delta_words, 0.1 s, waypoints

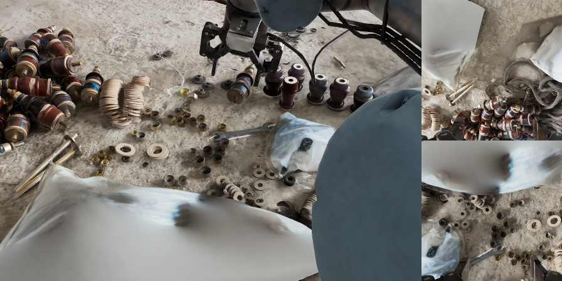R 48 421 638, -10 97 21, -97 -14 22, 78. L -489 301 354, -13 88 46, -95 2 -31, 88. Camera 714, 0 68 74, 100 0 0

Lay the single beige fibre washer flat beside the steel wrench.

R left 80 down 70 away 30 tipnear 7 cw 12 tipleft 3 close 5
